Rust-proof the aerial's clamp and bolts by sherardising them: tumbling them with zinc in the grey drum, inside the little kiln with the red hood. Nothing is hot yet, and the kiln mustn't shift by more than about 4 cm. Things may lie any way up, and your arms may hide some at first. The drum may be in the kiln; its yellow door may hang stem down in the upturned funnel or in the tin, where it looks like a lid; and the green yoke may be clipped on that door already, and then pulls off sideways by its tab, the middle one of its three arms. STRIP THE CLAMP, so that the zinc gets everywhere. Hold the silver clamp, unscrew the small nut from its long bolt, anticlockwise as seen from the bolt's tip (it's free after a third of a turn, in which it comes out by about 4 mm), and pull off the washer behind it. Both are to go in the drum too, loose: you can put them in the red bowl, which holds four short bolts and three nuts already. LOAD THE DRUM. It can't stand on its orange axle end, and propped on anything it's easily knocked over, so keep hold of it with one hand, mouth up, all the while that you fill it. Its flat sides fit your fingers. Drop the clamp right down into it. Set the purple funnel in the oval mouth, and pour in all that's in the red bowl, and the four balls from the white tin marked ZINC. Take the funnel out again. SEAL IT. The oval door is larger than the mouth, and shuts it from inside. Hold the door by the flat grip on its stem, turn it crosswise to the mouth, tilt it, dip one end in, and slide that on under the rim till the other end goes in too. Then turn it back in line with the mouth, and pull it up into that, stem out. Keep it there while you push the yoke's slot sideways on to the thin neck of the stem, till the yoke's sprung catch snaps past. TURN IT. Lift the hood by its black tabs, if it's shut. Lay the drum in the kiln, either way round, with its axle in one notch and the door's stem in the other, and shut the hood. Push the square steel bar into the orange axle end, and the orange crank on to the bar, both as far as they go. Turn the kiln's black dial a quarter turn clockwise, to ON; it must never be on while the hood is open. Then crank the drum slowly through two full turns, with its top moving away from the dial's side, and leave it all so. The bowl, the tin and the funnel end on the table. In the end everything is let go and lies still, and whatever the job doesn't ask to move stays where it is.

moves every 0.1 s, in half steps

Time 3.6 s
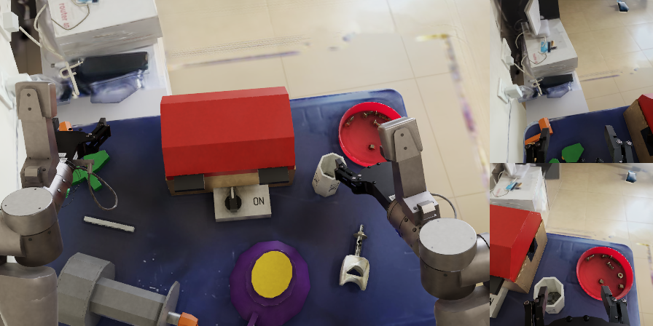C569 R546713338475561575595500531070e583702216 L431710351499558581600500501071e430700222

R498500500504496496500
R494502497507490495500
R489506493513482489493
R487506493518476484493
R483514488518472482495
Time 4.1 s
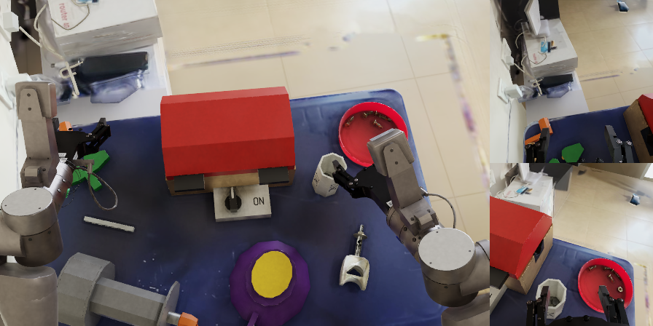C569 R543712338469553579589488544064e591699214 L431710351499558581600500501071e430700222

R485514488518472482500
R487516487518474482500
R485512488520474482500
R487514491514478483493
R491514491509482487493
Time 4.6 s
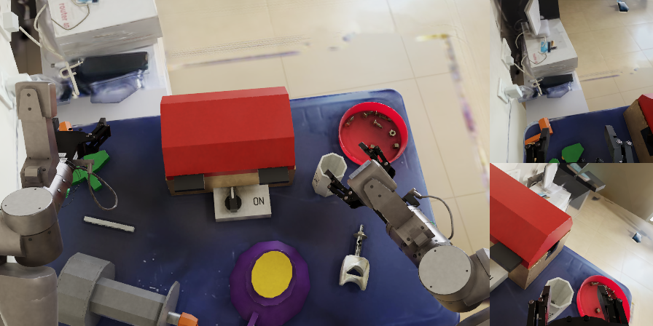C569 R540713337459545579575467558059e604693212 L431710351499558581600500501071e430700222

R489508493516480485495
R487510491518476484500
R485514488518472482500
R487512491520472482500
R489512493516478485493
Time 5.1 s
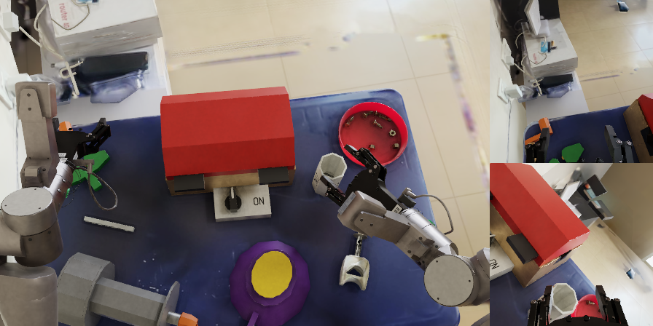C569 R536714335447537576554446564055e612687214 L431710351499558581600500501071e430700222

R491512493511484487492
R488508495516480485495
R486506495520476484500
R486508495520474482500
R485508492520474482500
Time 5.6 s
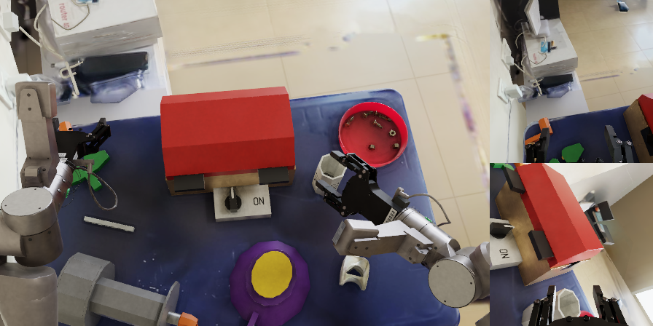C569 R532715333436533570532429563049e616684218 L431710351499558581600500501071e430700222

R490506495516478485493
R492506497511484489492
R490506497516480485495
R485506492520474484500
R488506497522474482500
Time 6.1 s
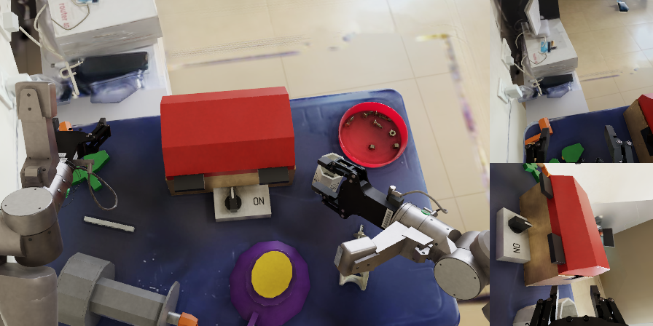C569 R528716331427531560510417555042e619681224 L431710351499558581600500501071e430700222

R486506497520476482500
R488506497520476484500
R488504497519476486500
R488506497520476484500
R486504497520474484500
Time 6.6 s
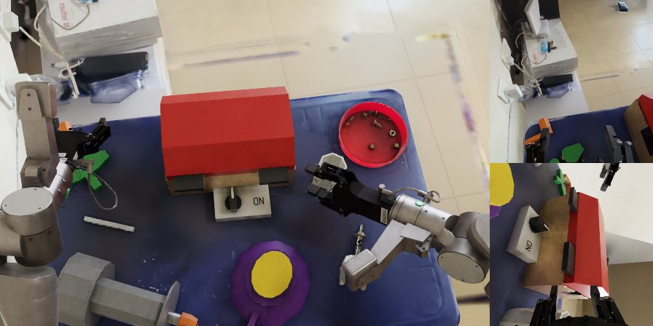C569 R525717330419532550488409539042e619680230 L431710351499558581600500501071e430700222

R492502499511486491500
R494500501511488491500
R488504495515480487500
R492502499513484489500
R492502499513486489500
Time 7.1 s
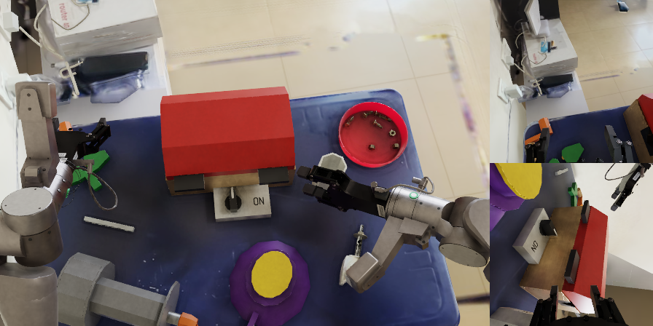C569 R522718329415535540472407523042e618680235 L431710351499558581600500501071e430700222

R488504495517480488500
R492502497513484491500
R496500502504494496500
hold
hold
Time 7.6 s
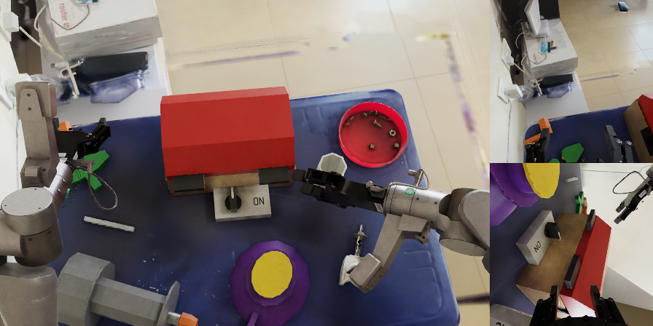C569 R520718328414537535466407514042e618680238 L431710351499558581600500501071e430700222

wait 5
R494504503
R485510505
R475512508
R473512509
R477510510
